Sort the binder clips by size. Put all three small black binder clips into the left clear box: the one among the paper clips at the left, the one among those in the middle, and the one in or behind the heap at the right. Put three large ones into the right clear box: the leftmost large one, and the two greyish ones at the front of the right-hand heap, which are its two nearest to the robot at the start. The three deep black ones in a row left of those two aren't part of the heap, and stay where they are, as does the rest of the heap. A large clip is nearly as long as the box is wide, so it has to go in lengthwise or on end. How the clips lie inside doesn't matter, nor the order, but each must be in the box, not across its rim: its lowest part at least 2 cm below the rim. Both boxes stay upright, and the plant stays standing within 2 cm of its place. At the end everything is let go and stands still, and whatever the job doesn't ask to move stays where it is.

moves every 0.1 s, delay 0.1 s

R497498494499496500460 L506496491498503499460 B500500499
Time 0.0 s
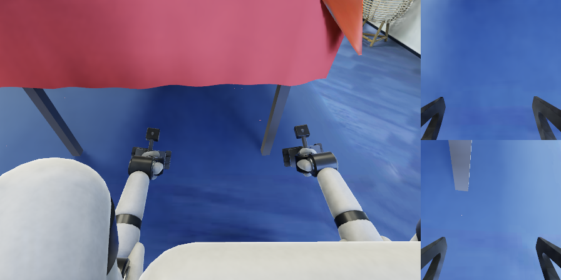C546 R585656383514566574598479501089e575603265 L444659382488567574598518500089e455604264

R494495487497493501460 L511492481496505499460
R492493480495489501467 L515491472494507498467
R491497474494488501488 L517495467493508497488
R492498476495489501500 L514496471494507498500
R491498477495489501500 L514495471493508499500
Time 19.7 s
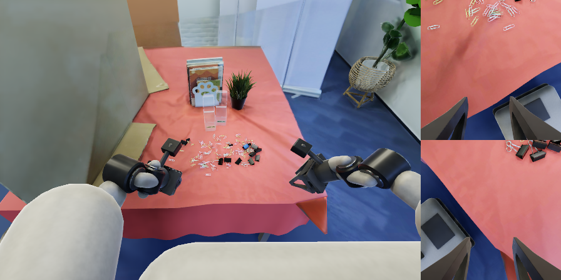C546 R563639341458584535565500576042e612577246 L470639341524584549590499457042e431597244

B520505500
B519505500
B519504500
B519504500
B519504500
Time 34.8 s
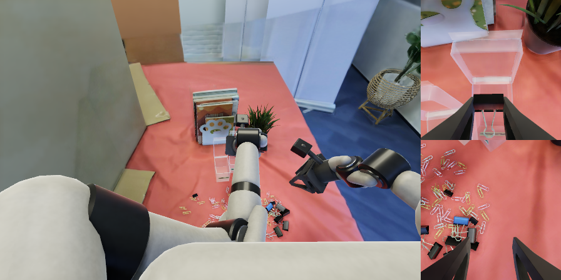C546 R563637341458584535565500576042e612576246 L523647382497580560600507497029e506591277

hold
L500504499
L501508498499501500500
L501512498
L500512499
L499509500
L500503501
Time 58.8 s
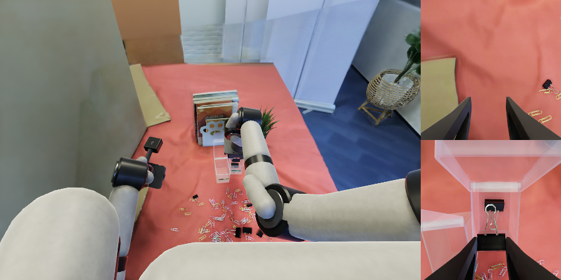C545 R525654377499597524600502498028e533587292 L458645351514584553597499474035e455608245

R503509500
R504504501e496498500
R504503501e495497499
R499504501
R496504500
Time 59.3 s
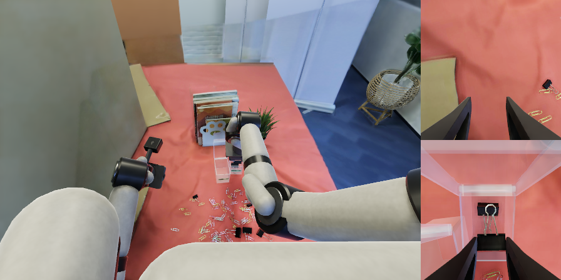C545 R526658377500597525600500499028e533586292 L458645351514584553597499474035e455608245

R500505499
R502504500
R502503500500499499514
R502499501501499499507
R502498501
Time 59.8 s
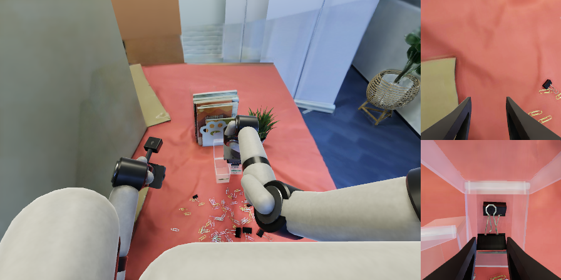C545 R525661377499597524600501499033e533586292 L458645351514584553597499474035e455608245

R502498500
R502499500
R502500500
hold
R502498500
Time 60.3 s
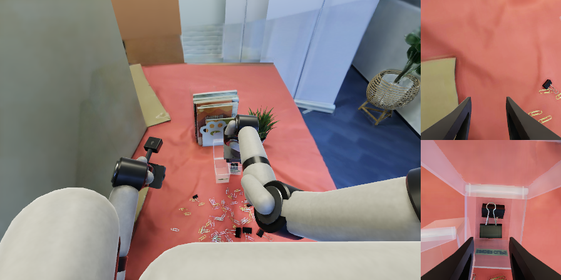C545 R525660377499597525600501499035e533586292 L458645351514584553597499474035e455608245

hold
hold
hold
hold
R500493499
R500486498
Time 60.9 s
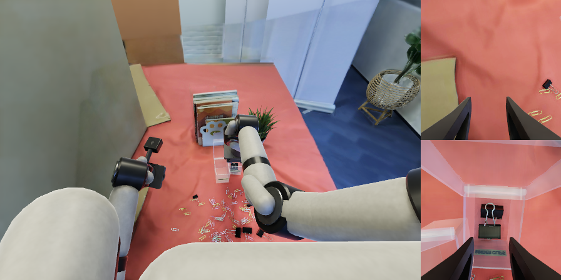C545 R526660377500597525600500499035e533587291 L458645351514584553597499474035e455608245

R501479495500500500494
R501477493501500501494
R508486481507497501500
R515496470512495501500
R516511467507490501500
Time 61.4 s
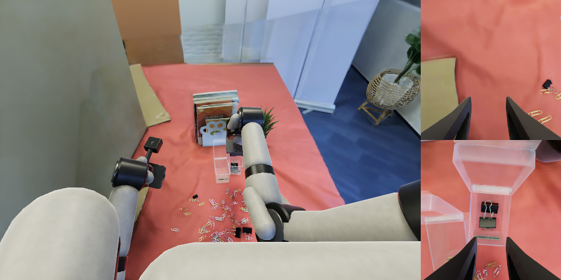C545 R527647375498594535600501503028e535594284 L458645351514584553597499474035e455608245

R513516475501485499500
R516507480499487498500
R520497481500492499500
R524501477496499499500
R526508472493503498500
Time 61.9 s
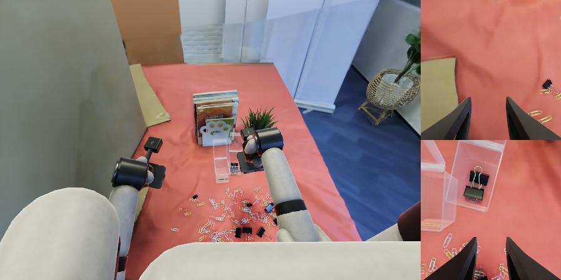C545 R536652363493593537598499519028e552605271 L458645351514584553597499474035e455608245

R523510471492505499500
R527509472492501499500
R531508473492496497500
R534506476493495496500
R524502487496498497500
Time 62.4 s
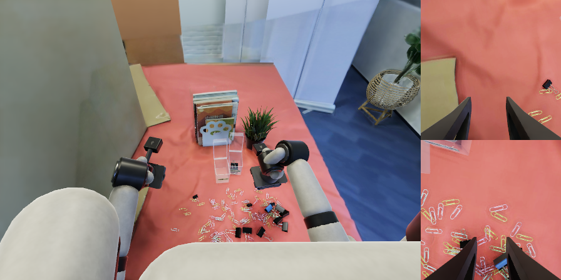C545 R546658348493597523598502521028e566606266 L458645351514584553597499474035e455608245

R517504490496498498500
R512505490496498499500
R515506490496498497500
R511505492497499498500
R506505497
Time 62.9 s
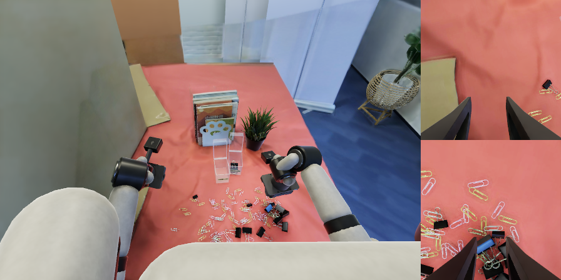C545 R553661343494598518597501524028e575605264 L458645351514584553597499474035e455608245

R502506500
R501507501
R500506502
R499505502e494502498
R500506502e492503497
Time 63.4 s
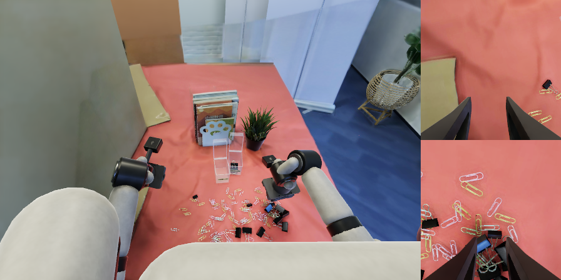C545 R555665342496599516597500524028e577604264 L458645351514584553597499474035e455608245

R497504501
R496501500
R497499501
R497499501
R498499501
R498499501
R498499501
hold
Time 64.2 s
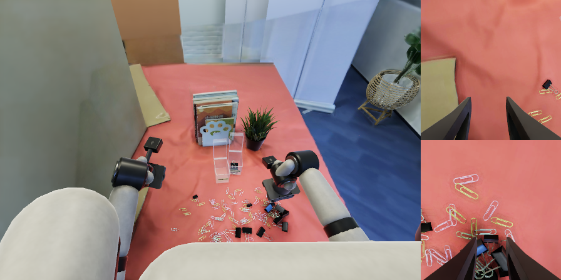C545 R555666342496599517597500524028e575605263 L458645351514584553597499474035e455608245

hold
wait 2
R501503499500503500500
R503507498500507500500
R503510497500506500500
R505509498500503499500
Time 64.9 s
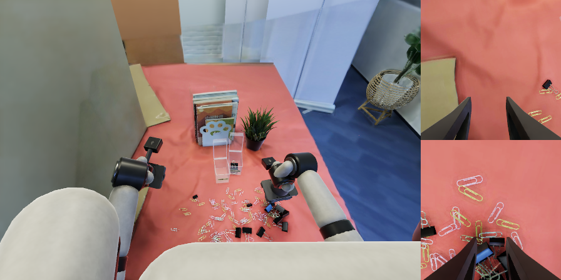C545 R554668342495598517598502520028e573606262 L458645351514584553597499474035e455608245

R504507500e492502497
R503503501e491502498
R498503498
R501503497
R503502496
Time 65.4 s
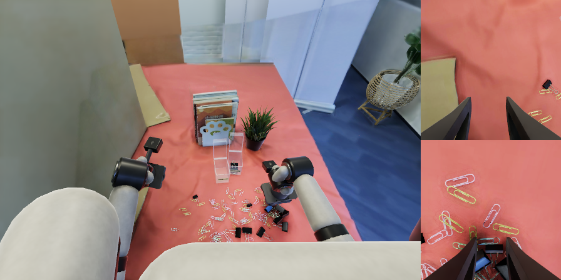C545 R555672342496598517598501519028e570607261 L458645351514584553597499474035e455608245

R503500494
R503500495
R503501495
R504500497
R504500497
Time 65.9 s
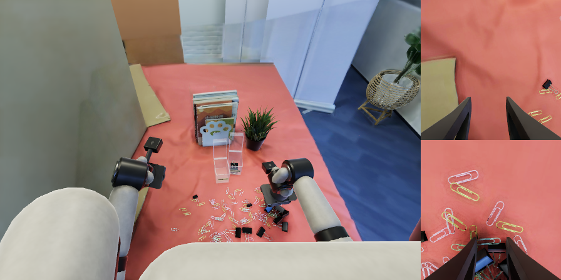C545 R554672341495598518598502519028e570607260 L458645351514584553597499474035e455608245

R504500497
R504500497
R504500498
R503500499
R502499499
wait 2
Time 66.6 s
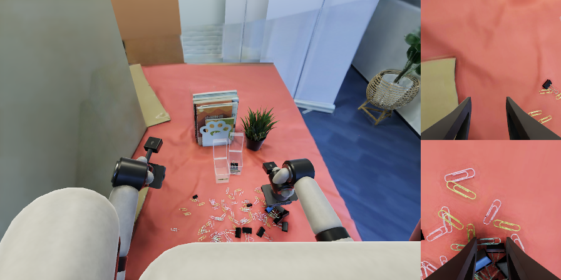C545 R555672341496598518598501519028e570607260 L458645351514584553597499474035e455608245

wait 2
R503499499
R505499498
R504499498
hold
R497498500
R497498500
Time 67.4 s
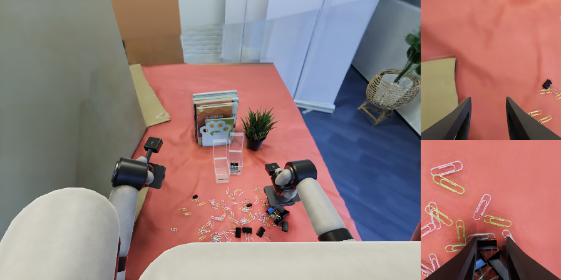C545 R557673340497598517598500518028e571607259 L458645351514584553597499474035e455608245

R497498501
R498499501
R498499501
R498498501
R499498501
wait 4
R500499501500501500480
R499499500500501500480
R501499500500501499490
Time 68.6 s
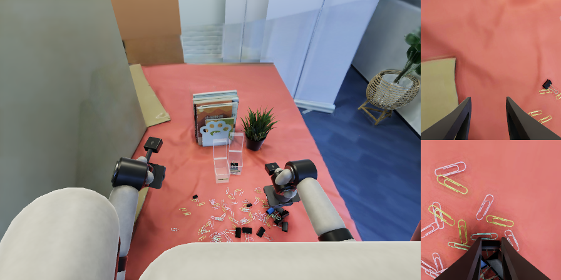C545 R557672340496598517598501518018e571607259 L458645351514584553597499474035e455608245

R501499499500500499494
R501499500500500499494
R502500499500500499494
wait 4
R498497506
R495496513
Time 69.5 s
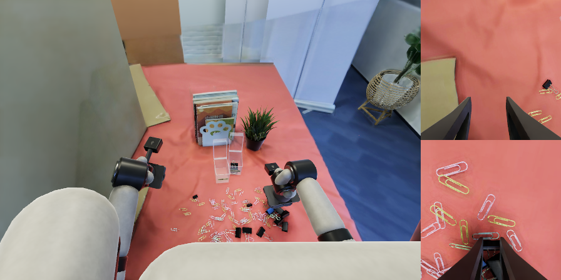C545 R556673340496598517598501518016e571607259 L458645351514584553597499474035e455608245

R496484513504501501490
R497473511508501502490
R487463512510501502490
R480462512510501501490
R469471515507500502490
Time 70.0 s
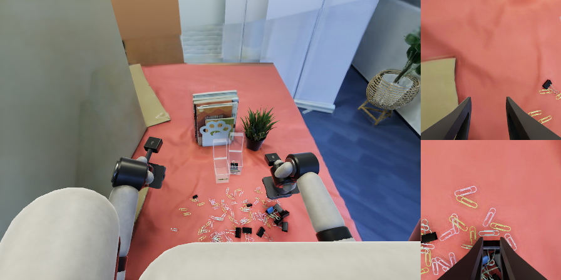C545 R554662345496596527599500517016e568608259 L458645351514584553597499474035e455608245

R465482517503498502490
R465488517
R477488515e478497512
R475487516503496500490e483495513
R469489515502493501490
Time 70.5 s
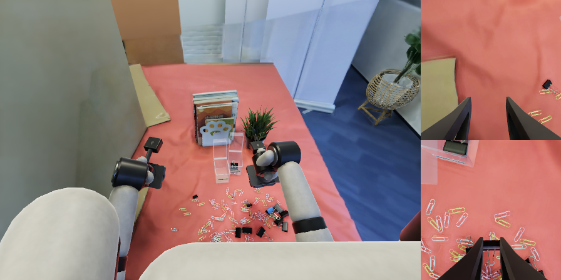C545 R541655351495595531598499518016e558608264 L458645351514584553597499474035e455608245

R462487518501492502490
R475487517502495502490
R475486517502496501490
R470489516501495501490
R462485520502494501490
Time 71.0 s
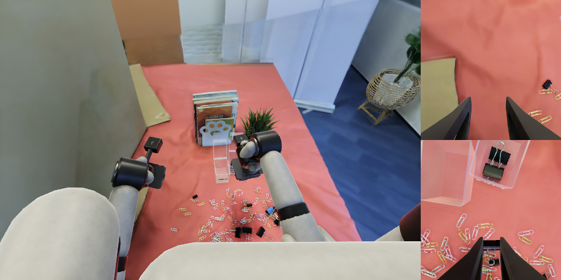C545 R527652356491595530596500527016e552605270 L458645351514584553597499474035e455608245

R476485518503497501490
R479487517503507500504
R477490518502516500490
R477492512501511503494
R484495515501506503494e469487506
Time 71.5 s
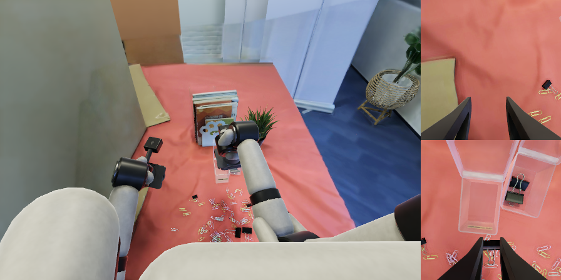C545 R515648364494594533598500520016e539600276 L458645351514584553597499474035e455608245

R494499519501505500494e475485510
R486498519501505503490
R489495514502503502490
R497501508
R500505505
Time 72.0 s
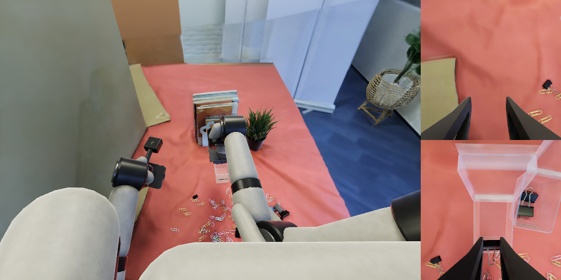C545 R511649369495594533599501512016e529595279 L458645351514584553597499474035e455608245

R501506504
R501504505
R501504505501500500504
R501504505
R500503505501500500490e495496501
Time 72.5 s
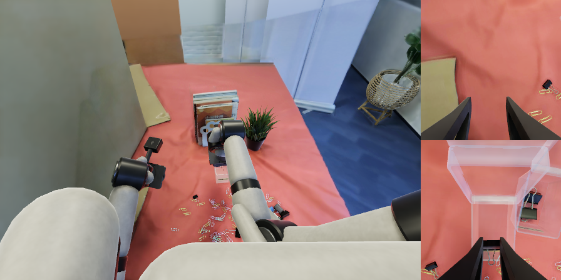C545 R511653370496594533599500512016e529595280 L458645351514584553597499474035e455608245

R500501504e494496501
R496497504501500502504
R495499502
R497499502501499502490
R497499502
